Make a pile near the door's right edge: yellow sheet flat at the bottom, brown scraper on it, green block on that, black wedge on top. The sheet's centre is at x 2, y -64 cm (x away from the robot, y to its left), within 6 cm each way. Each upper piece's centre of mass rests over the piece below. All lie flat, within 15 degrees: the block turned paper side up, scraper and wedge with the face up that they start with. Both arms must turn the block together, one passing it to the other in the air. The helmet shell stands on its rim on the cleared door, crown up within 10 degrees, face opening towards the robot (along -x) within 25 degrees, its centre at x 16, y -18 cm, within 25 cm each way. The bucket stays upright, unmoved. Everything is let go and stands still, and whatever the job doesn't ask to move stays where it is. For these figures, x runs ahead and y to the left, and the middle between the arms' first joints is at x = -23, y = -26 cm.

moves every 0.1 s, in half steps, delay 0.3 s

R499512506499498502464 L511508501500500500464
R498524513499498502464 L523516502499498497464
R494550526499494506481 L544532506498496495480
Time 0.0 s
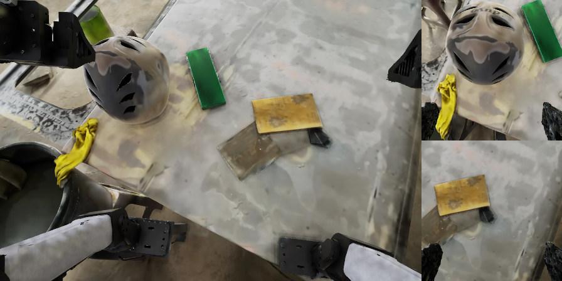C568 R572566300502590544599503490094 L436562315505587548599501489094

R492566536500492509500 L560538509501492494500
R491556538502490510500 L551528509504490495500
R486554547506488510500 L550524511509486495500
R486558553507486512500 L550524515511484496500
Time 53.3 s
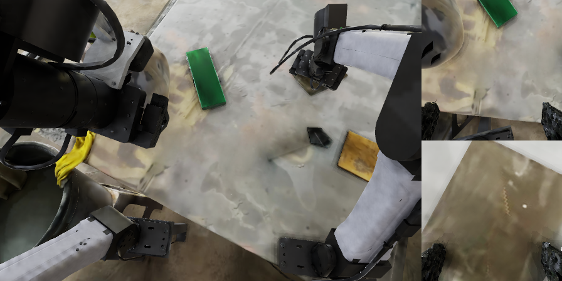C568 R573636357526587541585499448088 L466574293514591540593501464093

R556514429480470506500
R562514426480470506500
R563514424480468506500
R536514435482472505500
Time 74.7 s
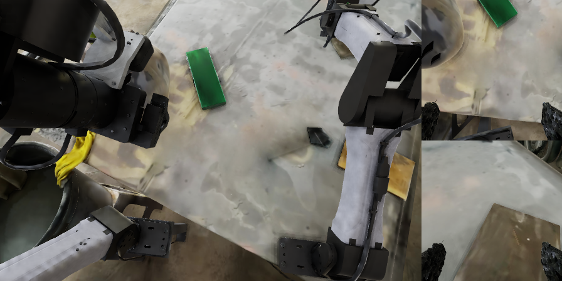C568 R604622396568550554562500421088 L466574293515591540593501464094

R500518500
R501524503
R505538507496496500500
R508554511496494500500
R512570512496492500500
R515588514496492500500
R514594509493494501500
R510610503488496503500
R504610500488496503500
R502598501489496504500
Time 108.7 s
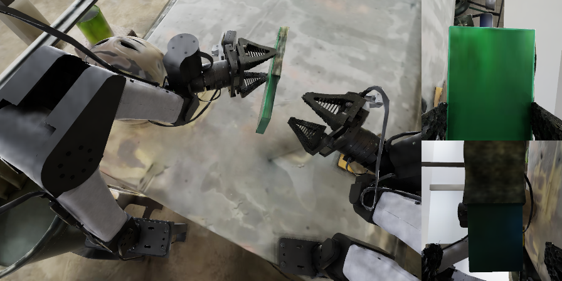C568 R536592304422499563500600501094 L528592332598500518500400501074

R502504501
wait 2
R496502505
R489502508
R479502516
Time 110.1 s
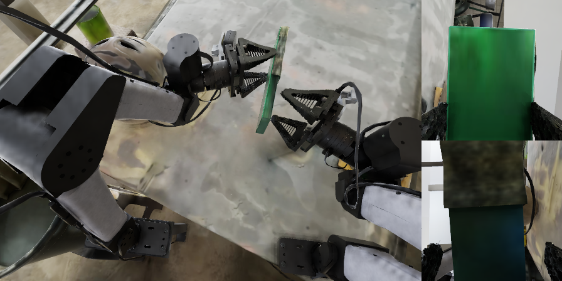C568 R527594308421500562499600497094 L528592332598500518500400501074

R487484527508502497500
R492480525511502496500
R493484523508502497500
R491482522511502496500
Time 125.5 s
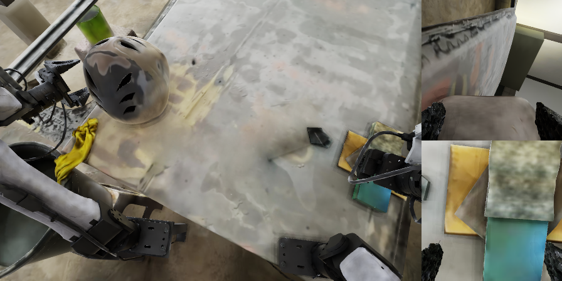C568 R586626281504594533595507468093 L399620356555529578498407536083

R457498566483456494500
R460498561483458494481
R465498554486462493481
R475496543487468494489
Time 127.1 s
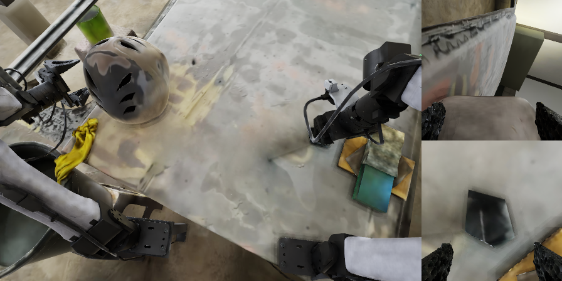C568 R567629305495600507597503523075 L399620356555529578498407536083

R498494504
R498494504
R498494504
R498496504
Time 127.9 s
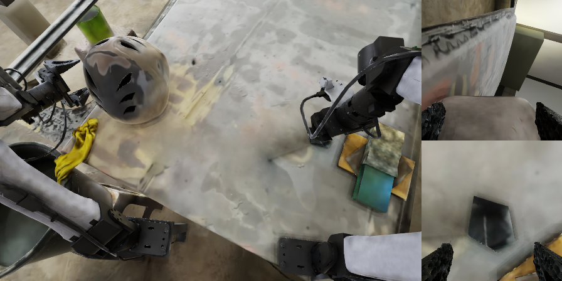C568 R567629306496600506596502526075 L399620356555529578498407536083

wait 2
R500504500
R500512500502502501500
R500524500
R498534499502504501500
R498540499
R497542496
R498538499
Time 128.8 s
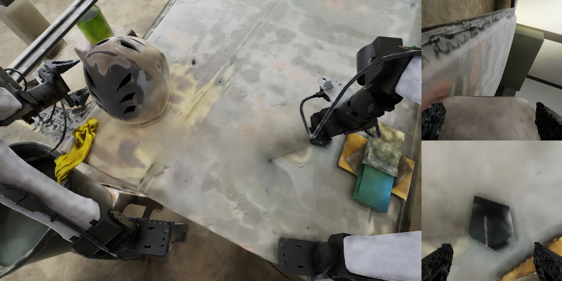C568 R567630306496600505596503527075 L399620356555529578498407536083

R497538501
R497534501
R497534501
R497532501
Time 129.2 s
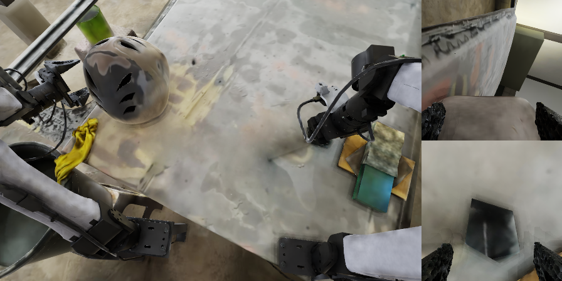C568 R567634305496600505596503527075 L399620356555529578498407536083

R497530501503506499500
R498526499
R499522497502506501500
R500522496
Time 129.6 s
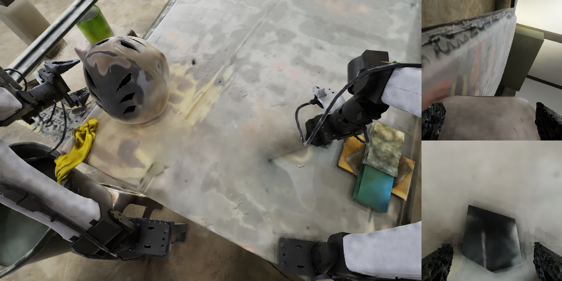C568 R567637306496600505596503527075 L399620356555529578498407536083

R498522495502506501460
R498522495502506501460
R499522493500506500460
R498522490499506502460
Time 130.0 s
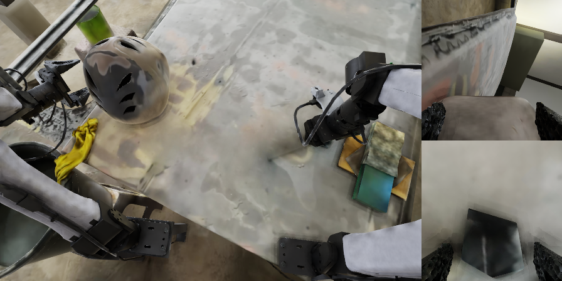C568 R566638306496600505596502527056 L399620356555529578498407536083

R498522490499506502460
R497522492499506502460
R498512490
R498510490
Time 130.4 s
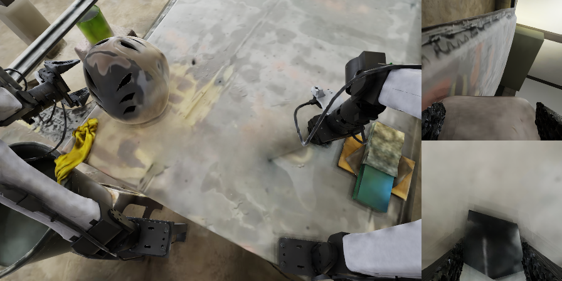C568 R567638306497600506596502527054 L399620356555529578498407536083

R500508491
R499506493
R499504493
R499504493
R499504493
R499502493
R499502493
R499502493
R500500500500500500490
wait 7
R500494500
R500490500
R506470496
R511450496
R533426487
R551406478504498502490
R570410465
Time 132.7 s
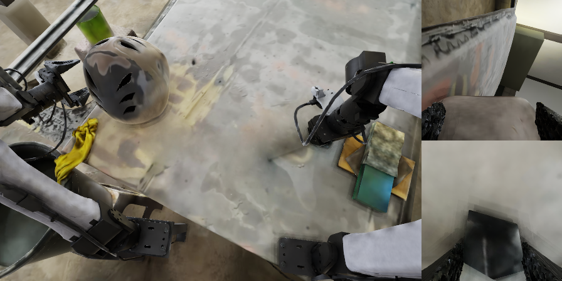C568 R566636306496600504596503527054 L399620356555529578498407536083

R574426458505496504490
R569444449502492505490
R541462462500490504490
R540472468505488504490
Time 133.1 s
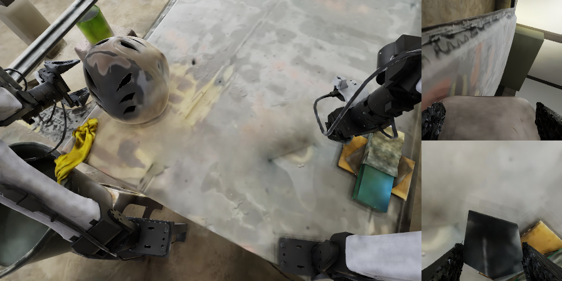C568 R577625303497600505597502524054 L399620356555529578498407536083

R548480470508488506490
R566482465510490507490
R552484474511494505490
R541494484511490505490
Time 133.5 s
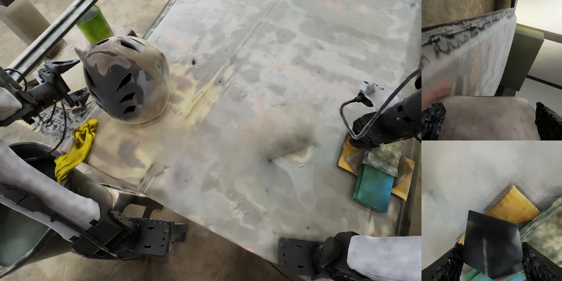C568 R586623296495600502596504526054 L399620356555529578498407536083

R532506489511488505490
R532512489510490507490
R531516491508494506490
R521524499509494504490
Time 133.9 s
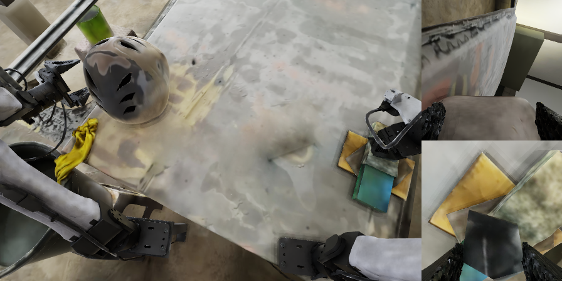C568 R596623291495600503596504527054 L399620356555529578498407536083

R514526507511494505490
R510526507512496503490
R505530503508498506490
R501526503506498505490
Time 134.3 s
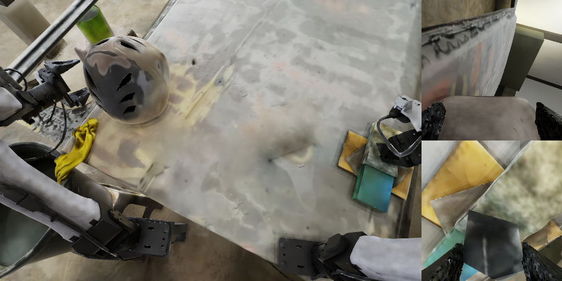C568 R601625289494600504596505528054 L399620356555529578498407536083

R497526505506498505490
R496528505506498505490
R494528504506498505490
R494526504506500505490
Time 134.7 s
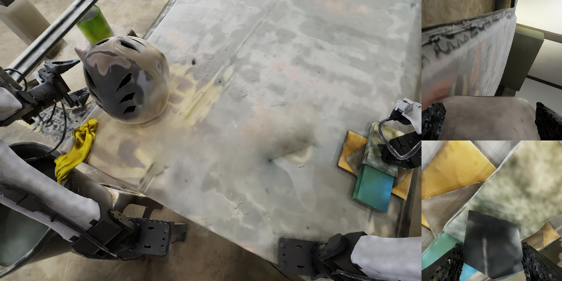C568 R602627288494600505596504528054 L399620356555529578498407536083

R496522505506500505490
R496518505506500505490
R494516504506500505490
R492514503506500505490
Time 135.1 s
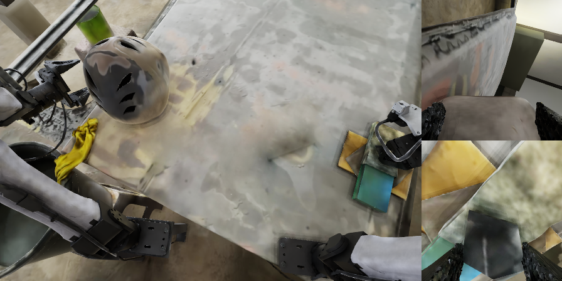C568 R602629288494600505596504529054 L399620356555529578498407536083

R493514501505500507490
R495510502505500504490
R498504504
R496502503
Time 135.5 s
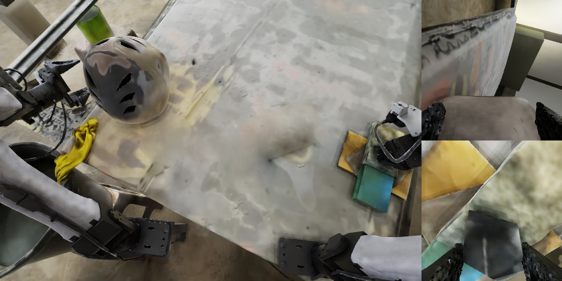C568 R602631288493600506596505529054 L399620356555529578498407536083

hold
hold
hold
hold
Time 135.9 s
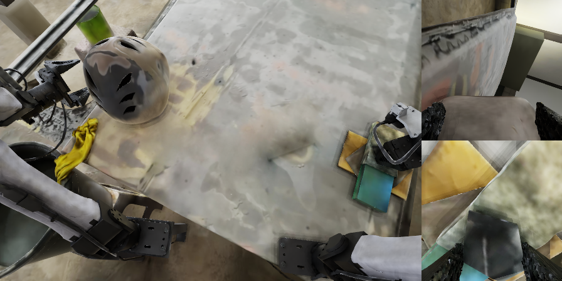C568 R601631289492599508596505529054 L399620356555529578498407536083

R500500500500500500529
R500500500500500500529
R500498500500500500525
hold
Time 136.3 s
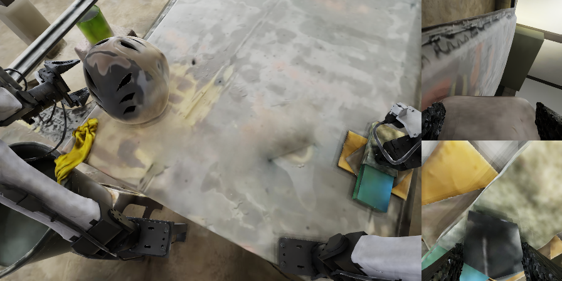C568 R601631289492599508596506529057 L399620356555529578498407536083

R501494498
R501490498
R501472498
R502456496
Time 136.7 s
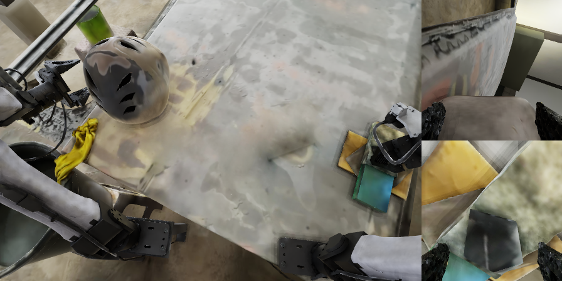C568 R601631289492599507596506529082 L399620356555529578498407536083

R496434500503496499500
R490414506506494496500
R466412515514486494500
R445416522520478490500
R421436531523472489500
R409458532525468490500
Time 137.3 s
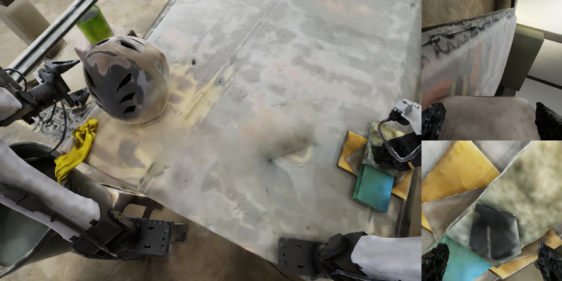C568 R601625289492599509595505531082 L399620356555529578498407536083

R422478524519474493500
R433478534524476492500
R437472543530476488500
R442472543530478488500
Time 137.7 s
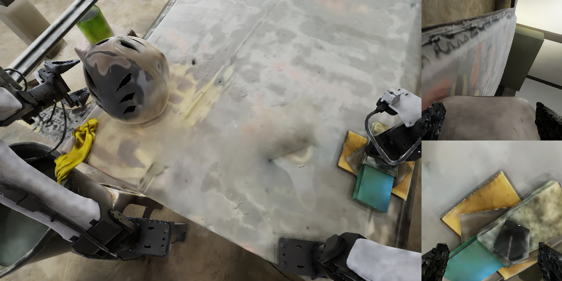C568 R587618293494598517588498547082 L399620356555529578498407536083

R438466546534478490500
R436466549536480490500
R443468546533482491500
R439464548535480492500
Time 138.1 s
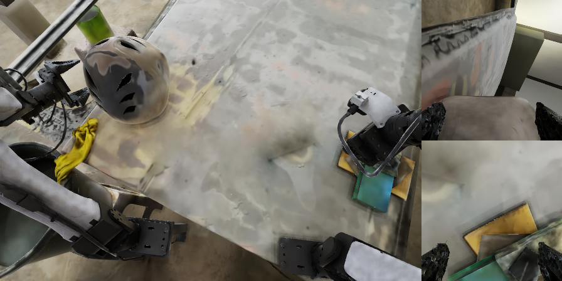C568 R576617297494597525579489560082 L399620356555529578498407536083

R436460554537480493500
R441462549534482494500
R438460550536480495500
R436458554538480494500
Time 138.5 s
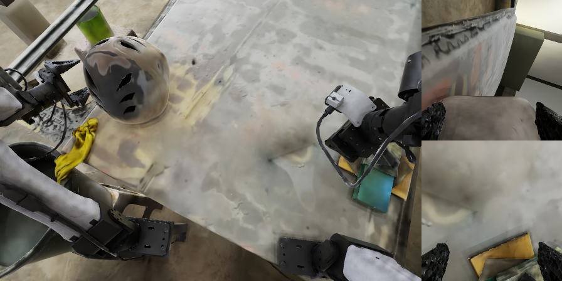C568 R565615302493593535569480569082 L399620356555529578498407536083

R441458549536482495500
R439456553538482496500
R438454555542482496500
R444456551539484497500
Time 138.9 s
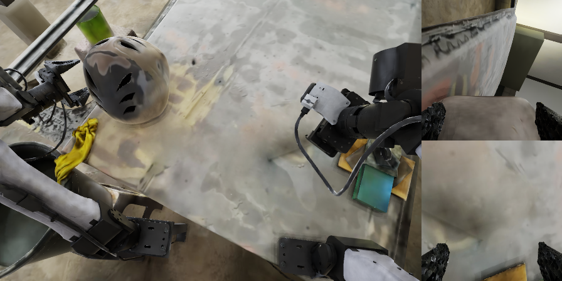C568 R553614306487589543557471577082 L399620356555529578498407536083

R441452554541482498500
R440446560544482497500
R444448557541484498500
R439452557541482498500
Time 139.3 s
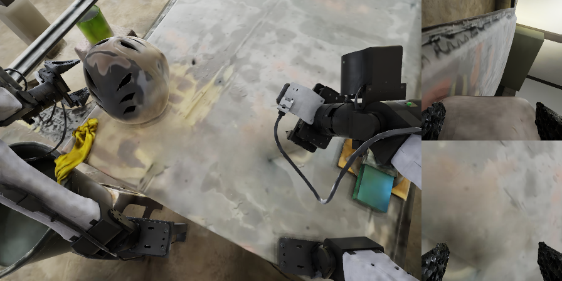C568 R542612310481584551546462580082 L399620356555529578498407536083

R437456561543480498500
R443462555539482497500
R437464556539478497500
R431462560543476498500
